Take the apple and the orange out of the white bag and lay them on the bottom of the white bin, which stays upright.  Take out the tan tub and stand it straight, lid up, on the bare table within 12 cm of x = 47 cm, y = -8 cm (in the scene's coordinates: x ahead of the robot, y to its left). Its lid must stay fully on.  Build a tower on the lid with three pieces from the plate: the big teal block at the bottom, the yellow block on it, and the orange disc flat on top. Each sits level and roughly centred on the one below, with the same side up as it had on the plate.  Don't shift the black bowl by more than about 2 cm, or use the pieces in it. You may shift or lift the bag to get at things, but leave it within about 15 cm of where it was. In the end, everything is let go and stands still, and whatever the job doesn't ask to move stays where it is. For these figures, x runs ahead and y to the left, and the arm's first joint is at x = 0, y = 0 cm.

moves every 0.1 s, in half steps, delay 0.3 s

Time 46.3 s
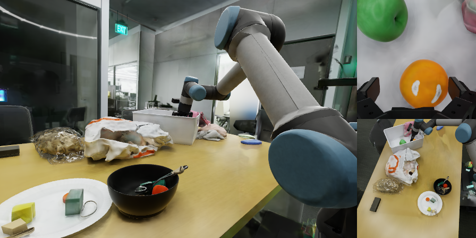C507 R505547512484596521579500561085

R493402480
R496442488
R496468495
R496480498
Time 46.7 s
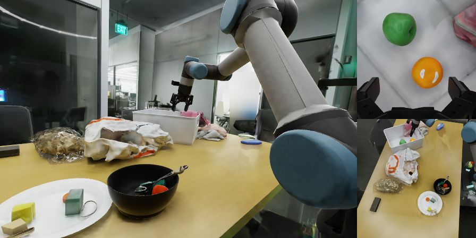C507 R504524508484596521579500561085

R497486500
R497490500
R497494500
hold
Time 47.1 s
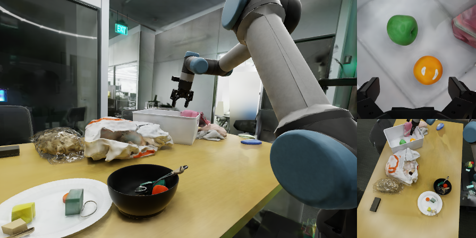C507 R503520507483596521579500561085

hold
hold
hold
hold
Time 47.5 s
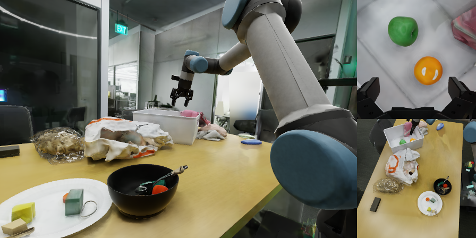C507 R503518507483596522579500561085

R490504493499496498500
R462514468498482494500
R419528430497462485500
R374544382494436475500
R334558332492412466500
R362554356493424470500
R347562322490410465500
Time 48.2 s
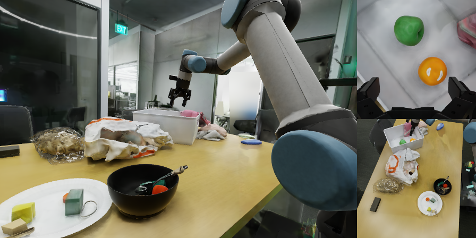C507 R499519504484597521575498567085

R340568292489396461500
R373560328491414467500
R366564298488402464500
R371564280489394461500
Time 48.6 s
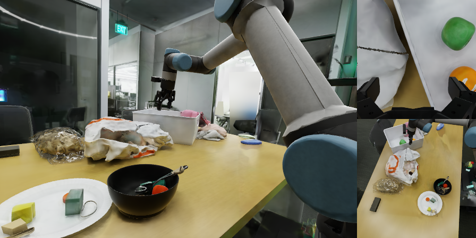C507 R480524485491599515548491588085

R400554320489416468500
R404554308490410465500
R415550314489414468500
R427548323489418468500
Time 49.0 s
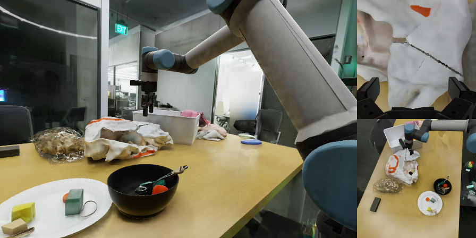C507 R463529462501600509508490599085

R445540354491432474500
R465532399493454480500
R482526439493472488500
R492520466497486492500
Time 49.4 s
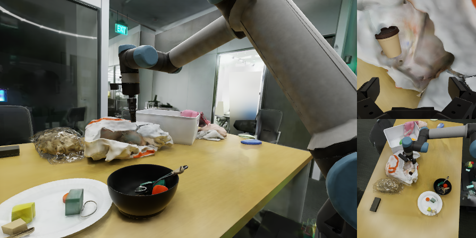C507 R452534440510599508471495596085

R499518481496492495500
R500516490
R502516493
R504514495
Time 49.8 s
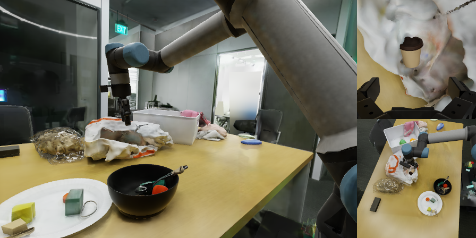C507 R448535431515599508457499590085

R503510498
R503506500
hold
hold
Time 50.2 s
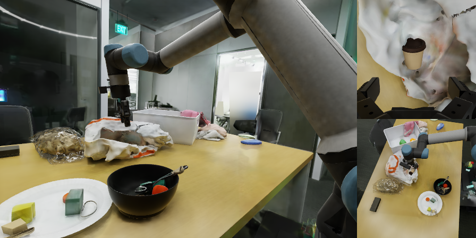C507 R448537430516598508456500590085

hold
hold
hold
hold
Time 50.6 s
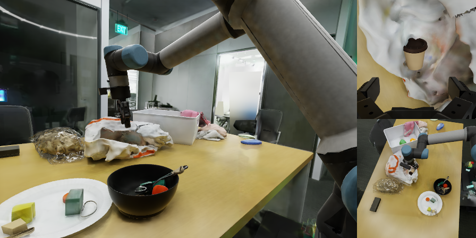C507 R449538430516598507455501590085

hold
R498510501497500500473
R497522500493500498473
R495532496492498496473
R495540496488498494490
R494544495488498494489
R492548496485498493500
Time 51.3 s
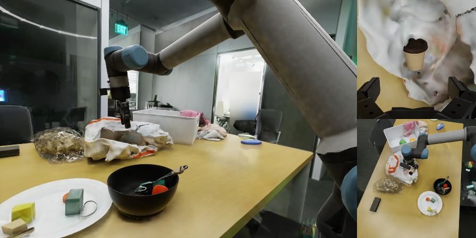C507 R449539430516598506456502590076

R492548496485498493500
R493544498488498494500
R496542498489498495500
R497540500493498498500
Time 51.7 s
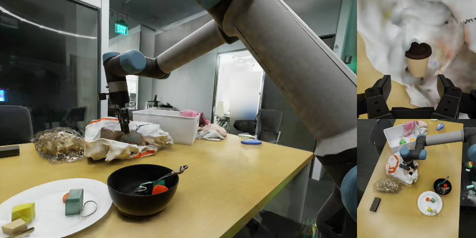C507 R448544429519598501455507589058

R500538500
R501536502
R501536502497498500500
R501534502
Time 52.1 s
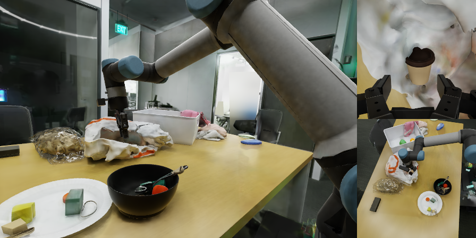C507 R448549429521598497455512588058

R503532500
R503530500
R503528500498500497500
R503526500
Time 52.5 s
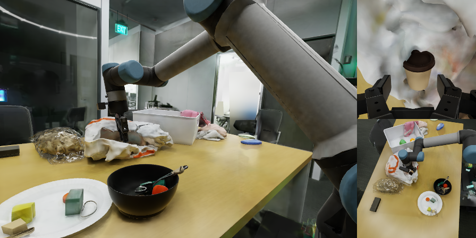C507 R448553429521598496454513588058

R503522500
R501520502
R501516502
R501514502
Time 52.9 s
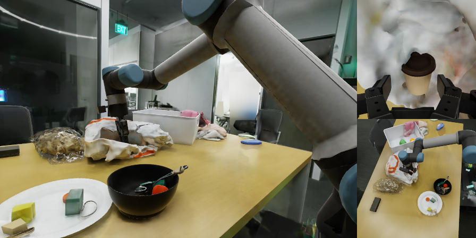C507 R448556429522598496454514588058

R501514502
R501514502
R501514502498500501500
R501512502
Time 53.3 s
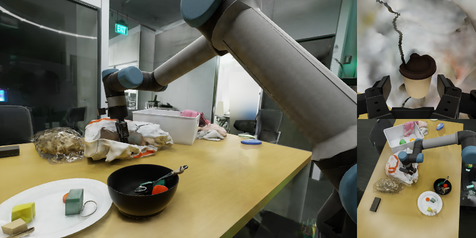C507 R448558429522597495454515588058

R501512502
R503512500
R503512500
R503512500
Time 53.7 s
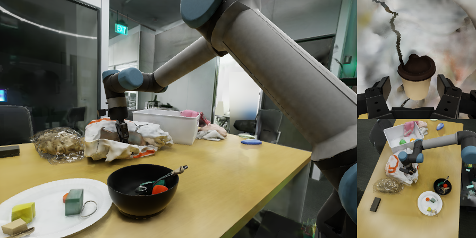C507 R448559429522597495454515588058

R503512500
R502512499
R502512499
R502512499
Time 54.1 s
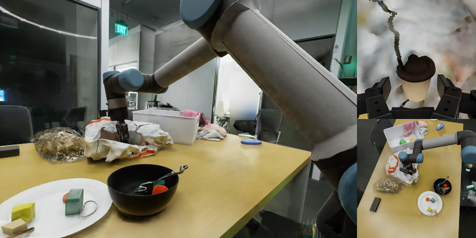C507 R448560429522597495454515588058

R502512499
R502510499
R502508499
R502506499
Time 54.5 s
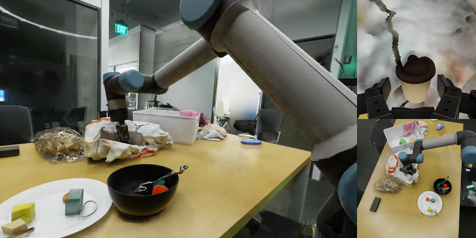C507 R448561429522597495454515588058

R502504499
R500504500
hold
R500504500
R501504502
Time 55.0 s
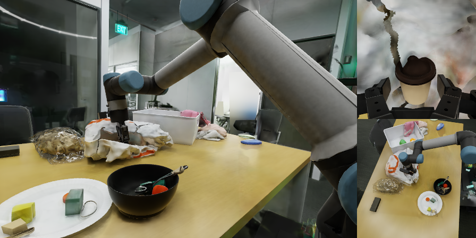C507 R449561429522597495454515588058

R501504502
R501506502
R501506502
R501506502
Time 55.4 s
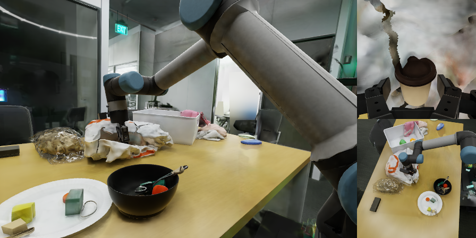C507 R449562429522597494454515588058

R500508500
R502508499
R502506499
hold
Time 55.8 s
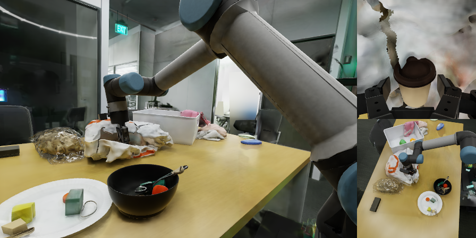C507 R449563430522597494454515588058

hold
hold
hold
hold
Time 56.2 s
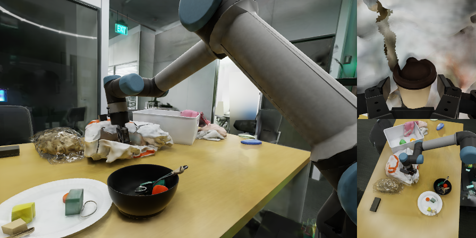C507 R449564429522597494454515588058

R500500500
R501502502
R501504502
R501506502
R501506502
R501508502
R501508502
R501510502
R500508500
R500506500
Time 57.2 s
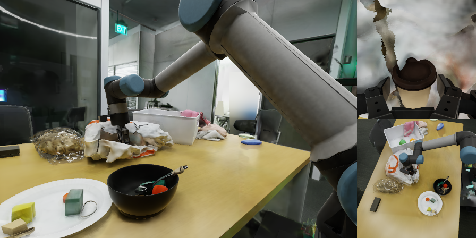C507 R449565430522597495454515588058

hold
hold
hold
hold
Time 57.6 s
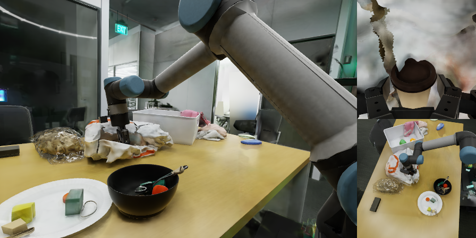C507 R449565430522597495454515588058

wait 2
R500498500499498498460
R500498500499498498460
R500498500500500500460
R498498501500500500460
R498498501500500500460
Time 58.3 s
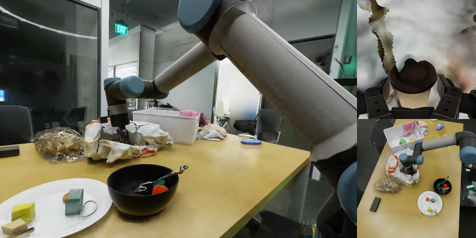C507 R449566430522597494454515588058

R498498501500500500460
R498498501500500500460
R498498501500500500460
hold
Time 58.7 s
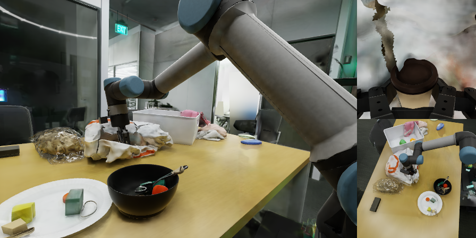C507 R449566430522597494454516587040

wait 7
R503488498499502508490
R508456497493508525490
R517410493490516550490
R523358488484522573490
R531320482485524591490
R534308475487520594490
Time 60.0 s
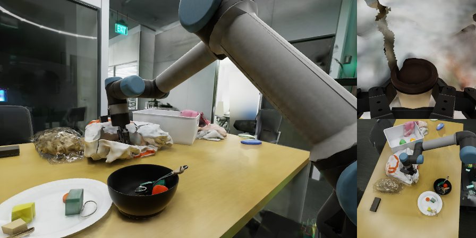C507 R449564429519598493454515588040

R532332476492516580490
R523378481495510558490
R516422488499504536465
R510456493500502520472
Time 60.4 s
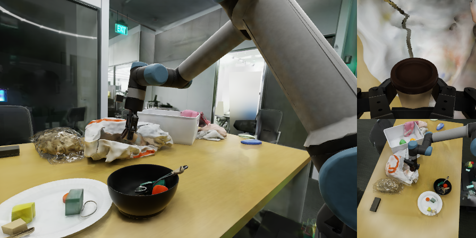C507 R452546428485598486459507591037

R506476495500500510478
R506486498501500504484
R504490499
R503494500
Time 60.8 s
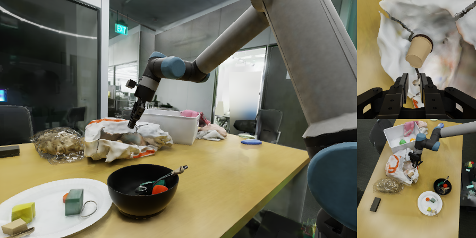C507 R454535426467593485461501592010

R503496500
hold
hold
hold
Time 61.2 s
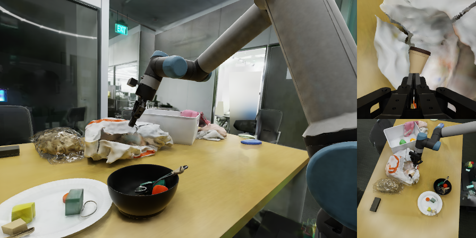C507 R455534426465593485461500592001

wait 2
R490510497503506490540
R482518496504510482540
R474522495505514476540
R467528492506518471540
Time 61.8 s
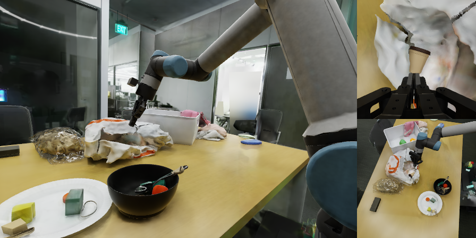C507 R455534426466593486461500592001

R464530492508518467540
R464532492508518467530
R466532490508518467521
R466530490506518468520
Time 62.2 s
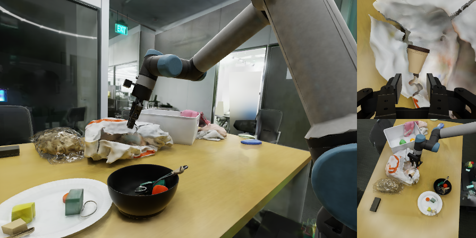C507 R453536425473596489466501594037

R468528491506516471507
R471526491505516474500
R472524493505514476500
R475522493505512476500
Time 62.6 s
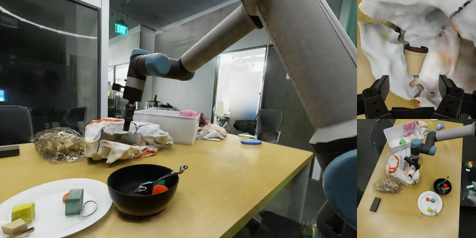C507 R449539425486599494474502597062

R477520492505512479500
R478520494503510480500
R480518493504508482500
R482518493504508485500
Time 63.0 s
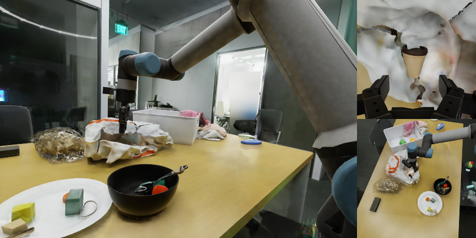C507 R446542424497600497481502598062

R484516495503506488500
R485514493502506489500
R486514495502506489500
R486512495502506489500
